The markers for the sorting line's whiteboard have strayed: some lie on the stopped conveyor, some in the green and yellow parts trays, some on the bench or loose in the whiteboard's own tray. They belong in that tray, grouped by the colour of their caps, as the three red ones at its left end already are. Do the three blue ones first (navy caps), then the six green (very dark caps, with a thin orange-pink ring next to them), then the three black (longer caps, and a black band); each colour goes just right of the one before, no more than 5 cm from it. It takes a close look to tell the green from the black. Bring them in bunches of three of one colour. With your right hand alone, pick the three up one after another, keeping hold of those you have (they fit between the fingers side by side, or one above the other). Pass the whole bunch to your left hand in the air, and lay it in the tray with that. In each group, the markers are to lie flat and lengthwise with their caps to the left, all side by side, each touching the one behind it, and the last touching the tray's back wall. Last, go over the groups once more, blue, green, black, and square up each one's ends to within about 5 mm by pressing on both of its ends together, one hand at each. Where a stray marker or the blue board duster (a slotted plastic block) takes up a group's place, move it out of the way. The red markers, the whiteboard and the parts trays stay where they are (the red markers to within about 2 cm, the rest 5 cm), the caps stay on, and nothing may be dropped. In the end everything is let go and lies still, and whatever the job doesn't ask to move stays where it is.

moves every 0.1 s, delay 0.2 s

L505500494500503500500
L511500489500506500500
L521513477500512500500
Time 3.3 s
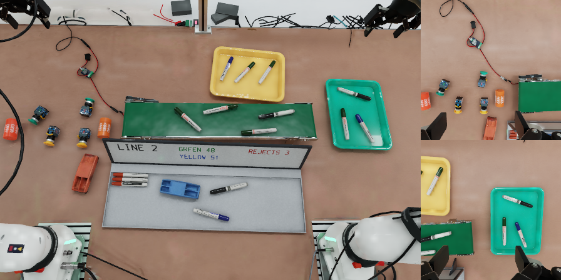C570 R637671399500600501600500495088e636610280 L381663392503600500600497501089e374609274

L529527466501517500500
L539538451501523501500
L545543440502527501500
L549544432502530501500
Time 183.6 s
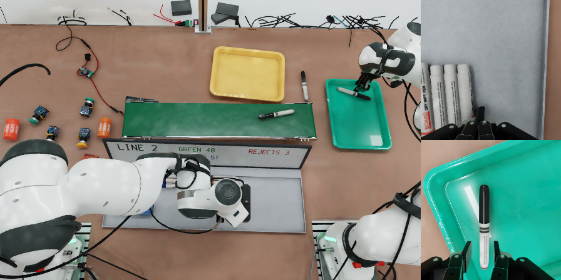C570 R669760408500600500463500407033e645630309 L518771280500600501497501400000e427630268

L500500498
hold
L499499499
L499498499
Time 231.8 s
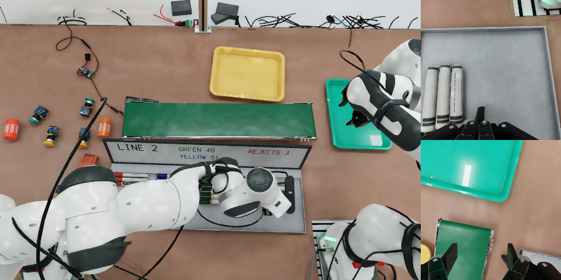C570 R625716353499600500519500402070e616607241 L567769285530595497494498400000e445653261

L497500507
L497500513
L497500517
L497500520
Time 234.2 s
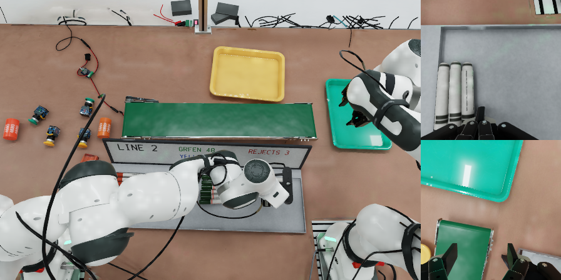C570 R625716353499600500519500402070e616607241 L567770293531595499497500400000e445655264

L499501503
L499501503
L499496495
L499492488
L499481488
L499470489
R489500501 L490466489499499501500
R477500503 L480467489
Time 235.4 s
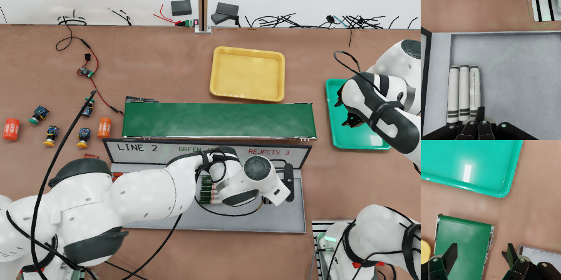C570 R619717353500600500519500402070e616607241 L565764295531595500497501400000e442649265

R389510511499505503500 L402487490499501508516
R386511510498505504500 L398485489499502507516
R389511507498505504500 L396484488499502507515
R393511505498505504500 L396485489499502506500
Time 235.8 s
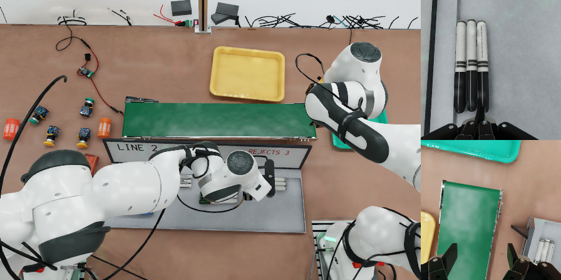C570 R591719353502600502515501401070e615607244 L544764298522597500498501400007e435638265

R398510500497504504460 L397485489499501506500
R402510496497504505460 L398486489499501506500
R407509490496505506460 L400486489499501506500
R409509485496505507461 L401487490499502505500
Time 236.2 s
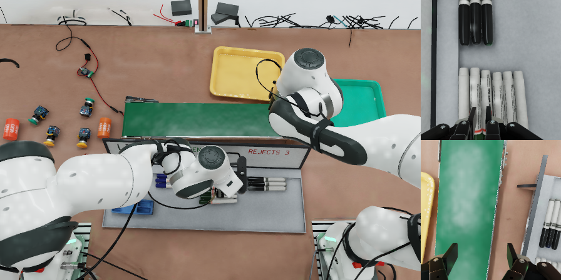C570 R560723351503600503512502401061e617607257 L518763301514599500498500400016e424626265

R413509476495505507477 L402487491499502505500
R417509469495505506484 L402487492499501505500
R425509462496505505500 L402487493500501505500
R432508459497505503500 L402487493500501505500
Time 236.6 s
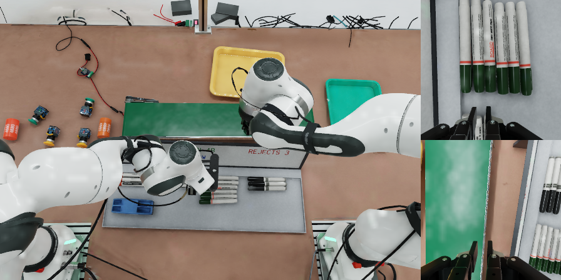C570 R535726344499600502508502400015e623610276 L492763302506600498498498400016e412617265

R439507454499505502500 L411487492500501504500
R443505451499505502500e474508505 L420488491500501503500
R447505447500505502500e472505497 L436488490500501502500
R450505445500505502500 L449489489
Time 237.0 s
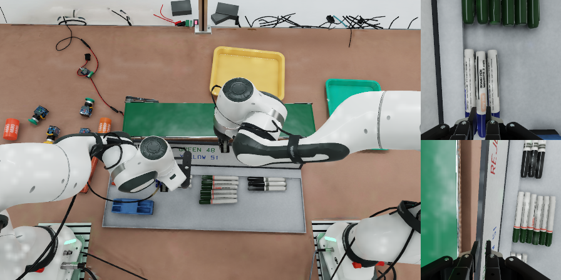C570 R516730329497600498504499400013e618614284 L467763305499600498498498400016e401611263

R456516447500505502500 L467490487
R461526451499505502500 L479491486
R471534463500505501500e458506471 L487492486
R477538471500505501500e460508473 L490493487
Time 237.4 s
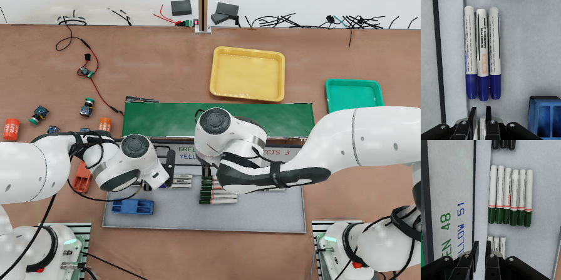C570 R503735311496600498501498400013e609615281 L454762305496600498498498400016e394608260

R484541482500504501500 L491493488
R491545490500503501500 L492493488
R496548498 L495493491
R499550502499503501500 L498495493
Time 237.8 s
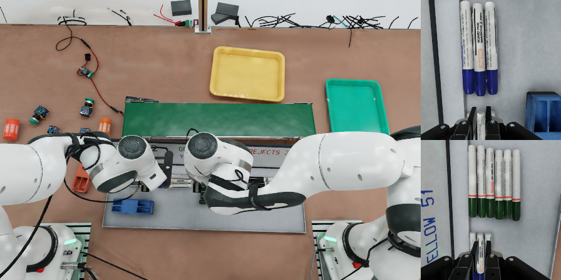C570 R496746302496600499499499400013e597618274 L452761304496600498497498400016e392608259

R499535502499502501500 L501497496
R498519500 L502500498
R497505498 L503502500
R496496498 L502503501
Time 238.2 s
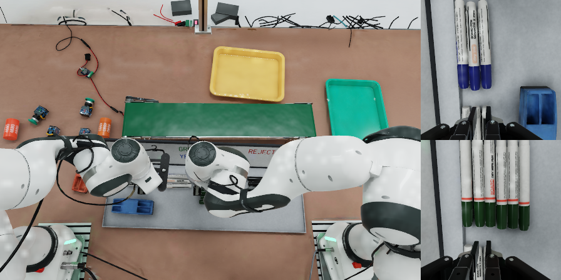C570 R497760302496600499498499400013e590622275 L451759302498600499496499400016e388606257

R496495499 L502503501
R496495499 L502503501
R497495499 L502503501
R498495499 L502503501
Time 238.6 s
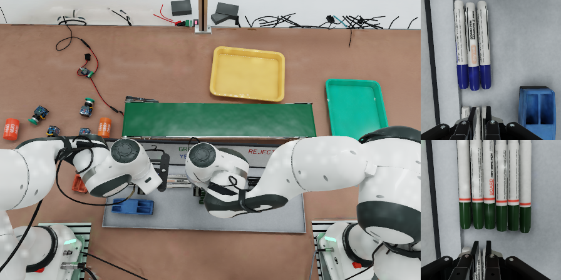C570 R497762302495600499498499400013e589623276 L451759302498600499496499400016e388606257

R499496499 L502503501
R500497499 L502503501
R501498499 L502502501
R501498499 L502501502
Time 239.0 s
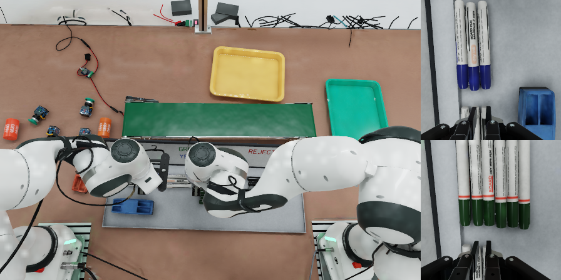C570 R496761302495600499497499400013e589623276 L451759302498600498497498400016e388606257

R502499499 L503500502
R502499499 L502500502
R502500499
R502500499
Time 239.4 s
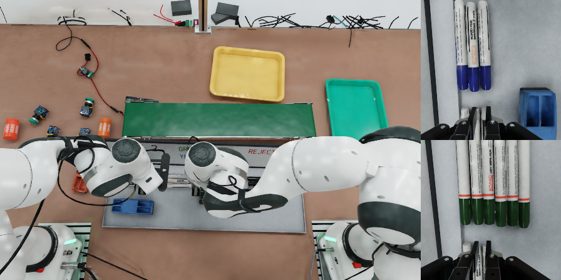C570 R495761302494600499497499400013e590623276 L451760302498600498497498400016e389607257

R502500499
R502500499
R502500499
hold
hold
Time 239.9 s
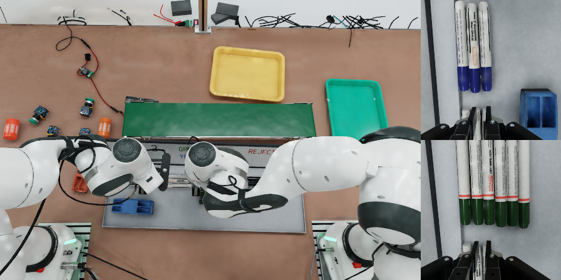C570 R495761302494600499497499400013e590623276 L452760302498600498497498400016e389607258

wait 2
R500507501500500501500 L499506499
R499514502500500503500 L499514499
R499521502501500503500 L499521498
R498527503501500504500e484510496 L500525499
R497529505501500504500e481512494 L500525498
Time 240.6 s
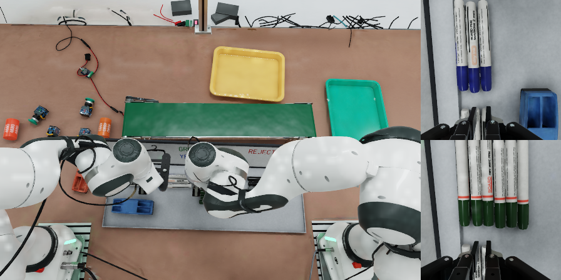C570 R496761301494600499497499400013e589623275 L451761302498600498497498400016e391607258

R495528506502500503500 L501522498
R494524505 L502516498
R494520505 L503511499
R494517506 L504506499
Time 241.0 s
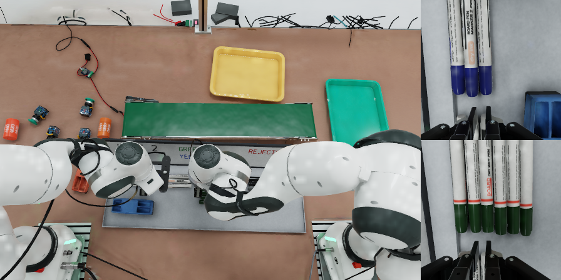C570 R497766301492600499497498400013e587624274 L450768302497600498497498400016e396609262

R495515507e484509490 L503505498
R494513506e485508489 L503504498
R494512506 L504503498
R493511505 L504502498
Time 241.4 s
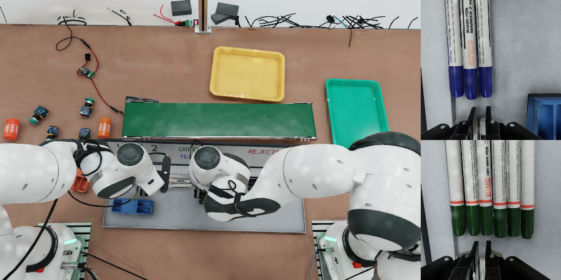C570 R497768301492600498496498400013e586625273 L450770302497600498497498400016e398610263

R494511506 L504502498
R495511508 L504501498
R496511508 L504501498
R496509505 L503501498
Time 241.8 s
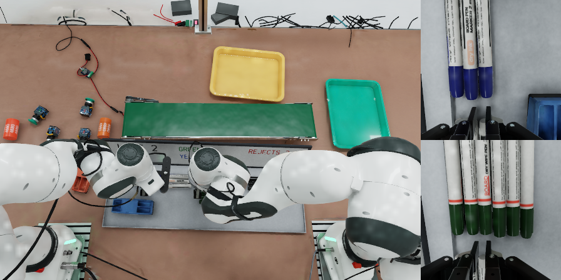C570 R496768301491600499496499400013e584625271 L451770302497600498497498400016e398610263

R495505502
R495500500
R496498500
R498497500
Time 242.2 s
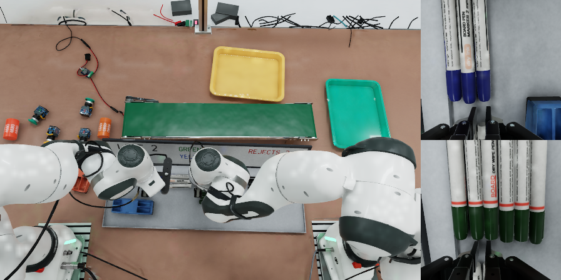C570 R496771302491600500497500400013e583627271 L452770301498600498496498400016e398610263

hold
hold
R502500499
R502500499
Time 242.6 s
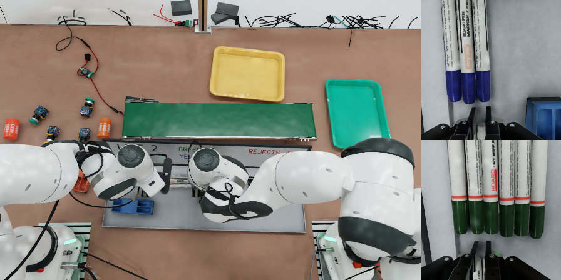C570 R495771303490600500497500400013e582627271 L452770301498600498497498400016e399610263

R502500499
R502500499
R502499499
hold
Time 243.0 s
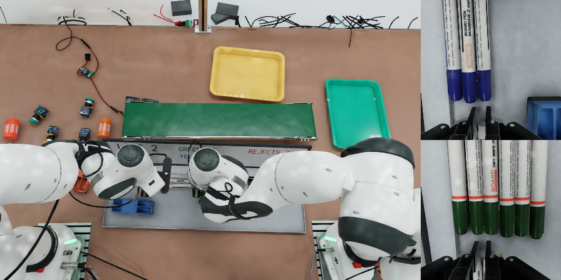C570 R495771302490600500497500400013e582627271 L451770301498600498497498400016e398610263

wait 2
R499499500 L503500501501500499500
R497499501500500502500 L506500501502500498500
R496499501 L508500500502500498500
R495499502e496501491 L508501500502500498500
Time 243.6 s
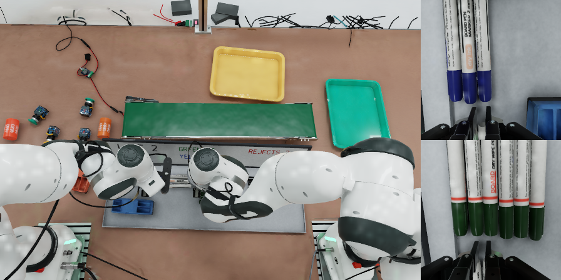C570 R495771302491600500497500400013e582627271 L452770302499600498497498400016e398610263

R494499502501500503500e495501489 L507502499
R493499502502499503500 L506502499502500498500
R494500501502499503500 L504502499
R495501501502499502500 L503502499
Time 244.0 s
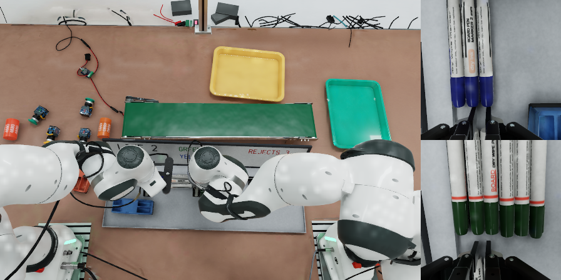C570 R495771303490599499496499400013e582627269 L454770302501600500497500400016e399610263

R495501502502499503500 L503502499
R495501502502499502500 L503502499
R495501502 L503501499
R495501501 L503501499
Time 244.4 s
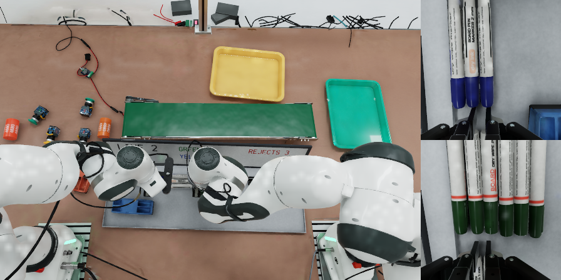C570 R495771302490599500496499400013e581627268 L454770302501600500497500400016e399611263

R495501501 L503500499
R495500501 L503500499
R495500501 L503500499
R495500501 L503500499
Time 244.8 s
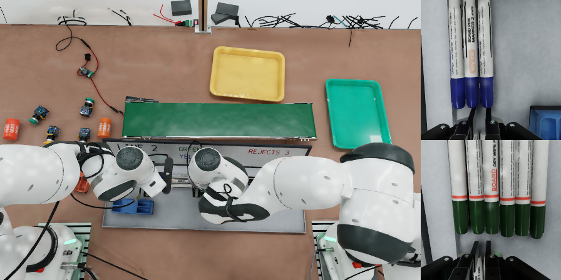C570 R495771303489599501497500400013e581627268 L454770302502600501497501400016e399611263

R495500501 L503499499
R495500501 L503499499
R495500501 L503499499
R497500501 L501499499
R499500501499500500500 L500499500500500501500
R500500501
R501500501499500499500e497501494 L499499501
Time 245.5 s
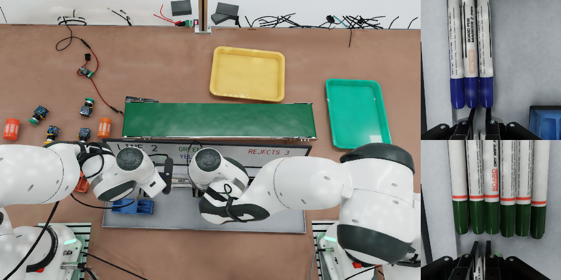C570 R494771303489599501497500400013e581627268 L454770302502600501497501400016e399611263

Re497501494
hold
R501499500
L498499501
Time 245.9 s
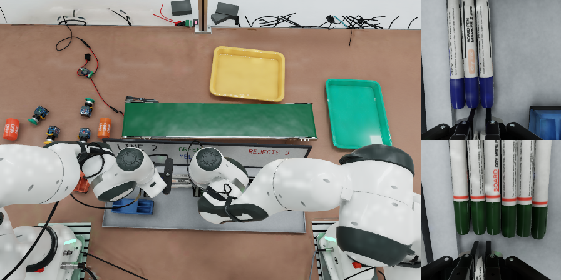C570 R495771303489599501497500400013e581627267 L454770302502600501497501400016e399611263

L496499501499500502500
R502499500 L494499501
L493499501498500503500
R502500500e497501492 L491499501498500503500
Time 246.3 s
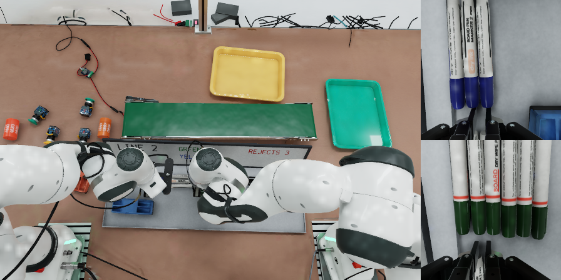C570 R495771303489599501497500400013e581627266 L454770302502600501497501400016e399611263

R502500500e497501492 L491499502498500503500
R503501500 L492499502498500502500
R503502499 L492499502498500502500
R503503499 L492499502498500502500
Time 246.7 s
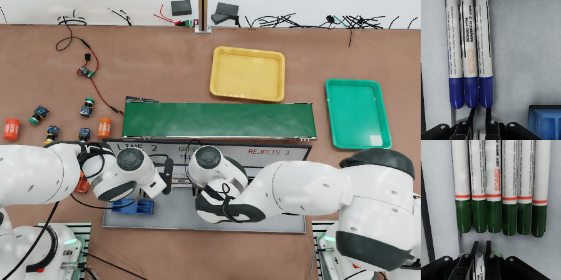C570 R494770303489599500497500400013e580627265 L454770302501600501497501400016e399611263

R503503501 L492499502498500502500
R503502501 L492499502498500502500
R502501501 L493499502
L494498502
